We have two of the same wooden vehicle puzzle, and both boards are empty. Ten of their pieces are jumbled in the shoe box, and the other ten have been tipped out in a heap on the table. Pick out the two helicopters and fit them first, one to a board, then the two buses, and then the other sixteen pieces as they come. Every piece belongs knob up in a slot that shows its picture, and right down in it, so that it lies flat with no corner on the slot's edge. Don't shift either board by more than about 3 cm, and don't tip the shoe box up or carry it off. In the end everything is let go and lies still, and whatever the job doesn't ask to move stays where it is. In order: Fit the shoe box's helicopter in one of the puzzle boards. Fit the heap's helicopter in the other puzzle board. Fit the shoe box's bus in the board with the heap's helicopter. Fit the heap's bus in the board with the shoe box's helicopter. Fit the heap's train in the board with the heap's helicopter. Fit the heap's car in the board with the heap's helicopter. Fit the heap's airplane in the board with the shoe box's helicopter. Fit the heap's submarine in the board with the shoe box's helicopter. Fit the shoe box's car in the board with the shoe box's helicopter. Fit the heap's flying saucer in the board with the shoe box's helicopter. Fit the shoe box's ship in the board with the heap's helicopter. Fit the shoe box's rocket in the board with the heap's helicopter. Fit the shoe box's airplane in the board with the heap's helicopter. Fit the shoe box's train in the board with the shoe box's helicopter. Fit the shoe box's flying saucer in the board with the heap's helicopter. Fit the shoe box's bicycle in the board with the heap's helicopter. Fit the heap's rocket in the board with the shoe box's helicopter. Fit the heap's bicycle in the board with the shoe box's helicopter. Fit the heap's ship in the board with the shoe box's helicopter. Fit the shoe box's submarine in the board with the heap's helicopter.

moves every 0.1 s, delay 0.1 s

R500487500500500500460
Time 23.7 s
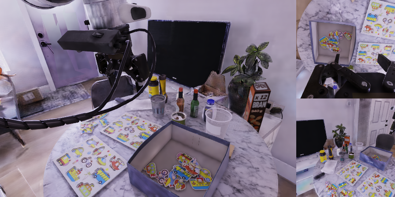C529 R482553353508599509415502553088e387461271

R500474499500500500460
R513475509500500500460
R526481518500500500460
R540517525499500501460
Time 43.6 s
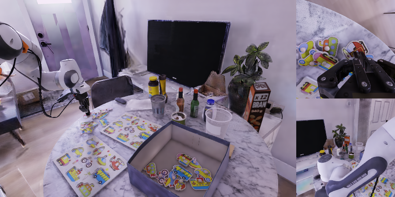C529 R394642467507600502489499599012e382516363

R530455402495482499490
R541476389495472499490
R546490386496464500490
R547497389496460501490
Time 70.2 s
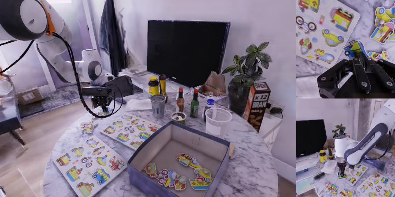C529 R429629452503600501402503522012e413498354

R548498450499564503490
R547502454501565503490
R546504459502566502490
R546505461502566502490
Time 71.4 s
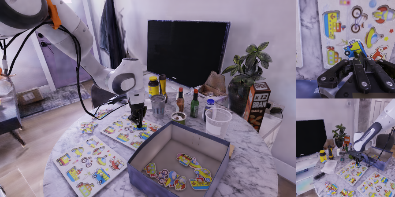C529 R480637420501600498561500579012e419497351

R515520491502539501490
R506513498502529501490
R500507502502518502490
R497504502502511502490
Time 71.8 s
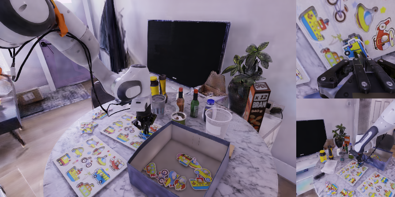C529 R487642416501600498586500550012e421502353

R496503501502506502490
R496502499501504502490
R496502498501503502490
R496503498501502502490
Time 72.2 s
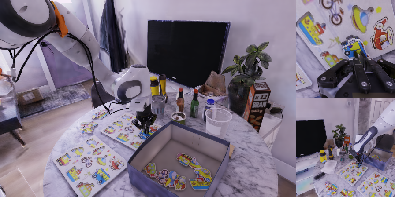C529 R487643417502600499589499545012e421502354

R496503498
R497502498
R498501498
R498500498
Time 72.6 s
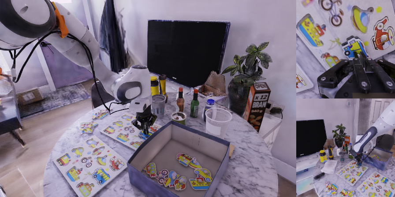C529 R486643416500600500590500543012e420503354

R498499499
R498499499
R498499499
R498499498
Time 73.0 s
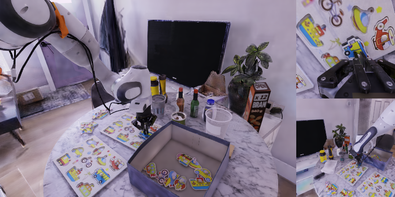C529 R486643417500600500590500543012e420503354

R499499498
R499499498
R499499499
hold
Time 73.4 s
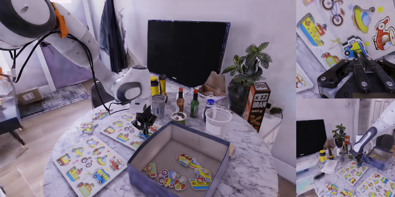C529 R486644416500600500590500544012e420503354

R499498500
R499501501
R499504502
R499507503
R499509503
R499510503
R500511503
R500510504
R501509505
R502509505
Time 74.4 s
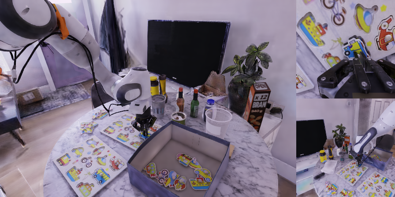C529 R485645415500600499590501544012e421504354

R502508506
R502508506
R502508507
R503509507
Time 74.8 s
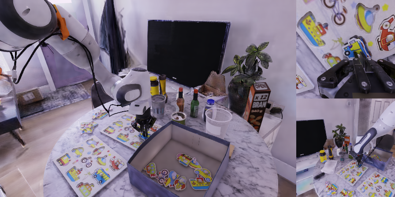C529 R485646415499600499590501544012e421504355

R503509507
R504508507
R504508508
R504507508
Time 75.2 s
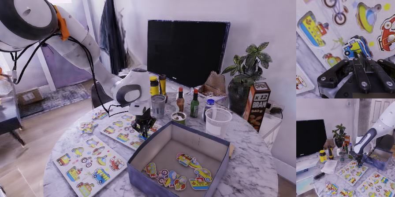C529 R485646415499600498590502544012e421504355

R504507508
R504506507
R504505506
R504503503
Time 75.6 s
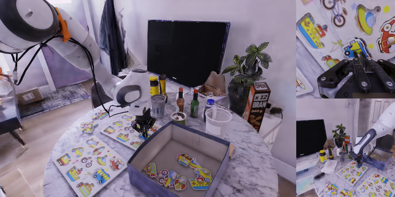C529 R485647416500600499590501544012e421505355

R503503501
R502503500
hold
hold
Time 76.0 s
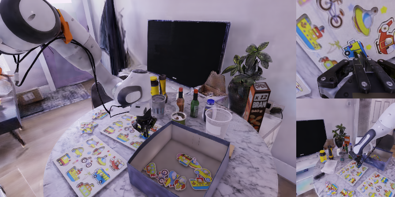C529 R486648417500600500590500544012e422506355

hold
hold
R499500499500499500518
R499500499500499500518
R499483499500499500518
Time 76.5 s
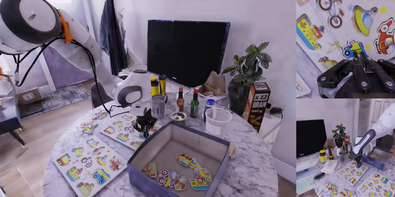C529 R486648417500600500590500544016e422506355

R499465499500499500510
R492449498500499500494
R484437495499499501493
R458445498497499502495
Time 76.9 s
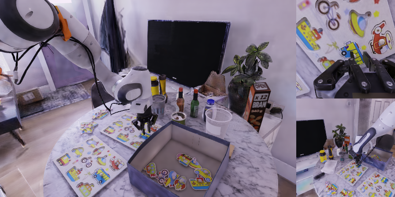C529 R487643420501600502590498544025e421504354

R434458502496499503500
R415476510495500503500
R407489515494500503500
R406497518493500503500
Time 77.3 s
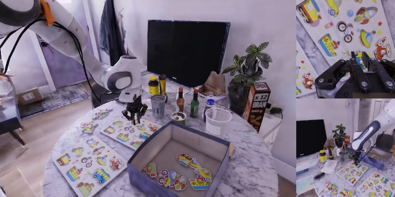C529 R471633426498600503588500547023e413496352

R409500520493500503500
R412500521494500503500
R416501523494501502500
R418501525494501502500
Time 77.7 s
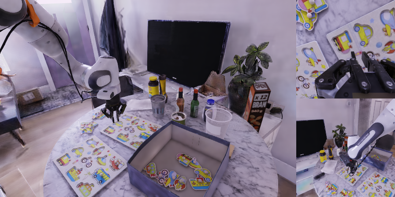C529 R442635435494600500587505549023e402496354

R419502526494501502500
R428501522494500501500
R436501517494500500500
R455499509495501499500
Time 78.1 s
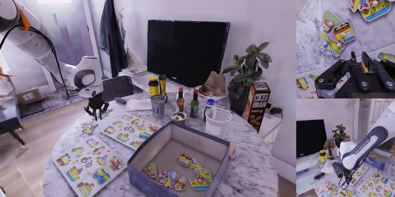C529 R416637443490599498586510550023e394498356

R469497503495501499500
R486496499496502499500
R496494497496502499500
R501494496496502498500
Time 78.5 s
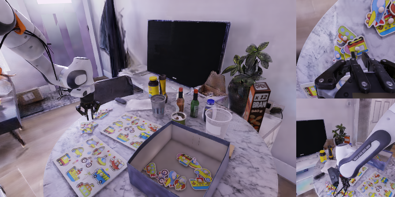C529 R405638446489599497586511550023e390500357

R502493495496502498500
R502494495496502498500
R502494495496501498500
R502494496497501498500
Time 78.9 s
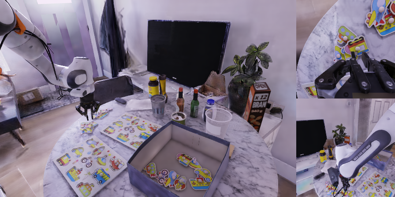C529 R405638446489599495586512549023e390500357

R502495497
R501496498
R500497498
R499498498
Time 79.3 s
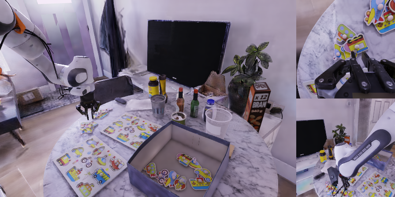C529 R406637445491599493587511548023e390500357

R499498498
R499499498
R500499498
R500499498
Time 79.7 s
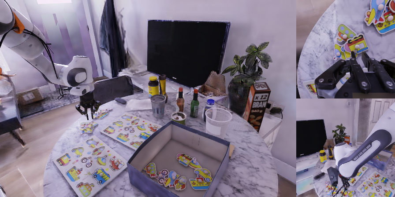C529 R405637445491599493587511549023e389500357

R500499498
R500499498
R500499498
R500499498
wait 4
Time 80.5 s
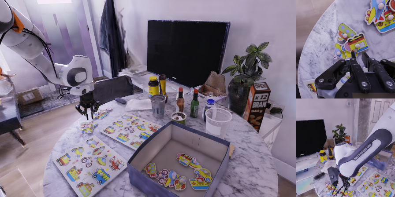C529 R405636444491599493587511548023e389500357

hold
R498513510501500502500
R497525519503500503500
R497529519503500503500
R497531518503500503500
R498526516503500502500
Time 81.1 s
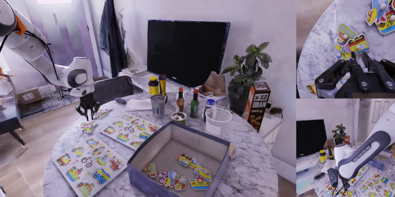C529 R405639445490599493587512548023e389501358

R498521514503500502500
R497518513503500503500
R497518512504500503500
R497517511504500503500
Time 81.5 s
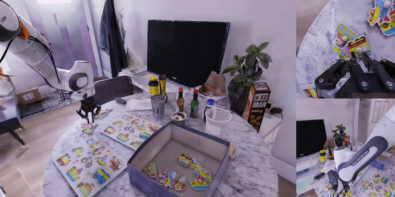C529 R405643445491599492587512548023e389504359

R497517510504500503500
R498515509503500503500
R498513508503500502500
R498511509504500502500
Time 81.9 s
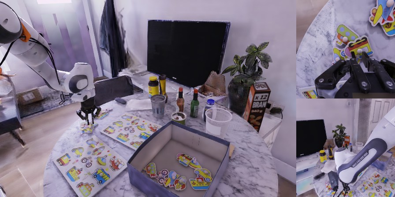C529 R404646444491599492587512548023e389505360

R498510510504500502500
R498509510504500503500
R498509509503500503500
R498509509503500503500
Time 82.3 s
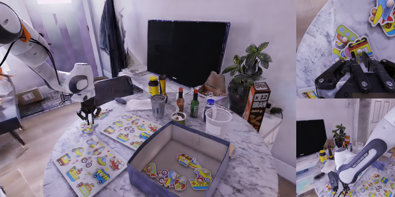C529 R404646445490599493587512548023e389506360

R499508508503499502500
R500506507
R500503506
R500501505500500500478
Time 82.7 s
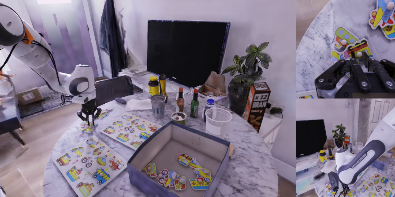C529 R404648446489599495586512549023e390507361

R499499503500500500478
R499499501499500500480
R499499499499500500488
R501483498499500500488
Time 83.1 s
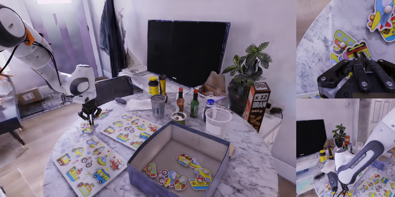C529 R404648448489599496586512549012e390508361

R502467498499500500488
R501455481499498500490
R499447461499496500490
R494457422500483499490
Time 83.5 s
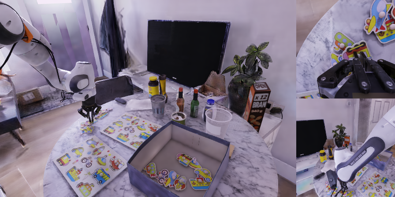C529 R404643449488599498586512550012e391504359

R489469389501470497490
R485483374503456495490
R481492371505447495490
R480496375506442495490
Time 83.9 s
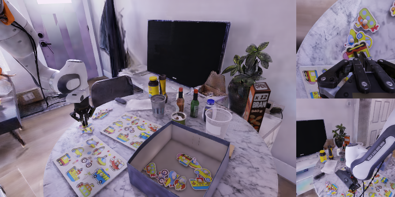C529 R402637427490599497568509572012e391489349

R482498381506440496490
R485500395505440496490
R487502409505440496490
R490504434504447496490
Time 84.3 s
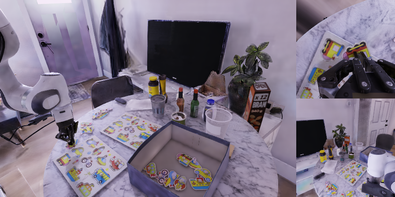C529 R396641396495600497516503599012e391479340

R492507455503454497490
R495504474503466498490
R498502485502474498490
R501500491502484499490
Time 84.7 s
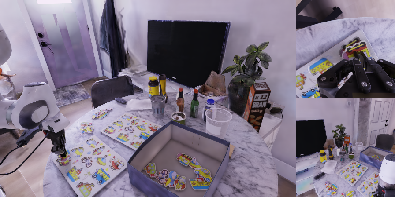C529 R393643384499600499473501596012e392478338

R502500492501491499490
R503499493501495499490
R503499492500496499490
R503499492500497499490
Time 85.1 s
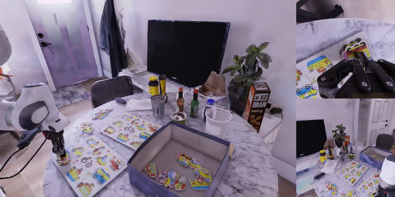C529 R393644384499600500465500594012e392478338

R503499492
R503499493
R503499495
R502498497
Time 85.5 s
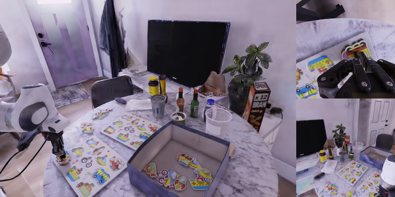C529 R393644382500600499462500593012e392478338

R501498499
R500497501
R499497501
R498497501
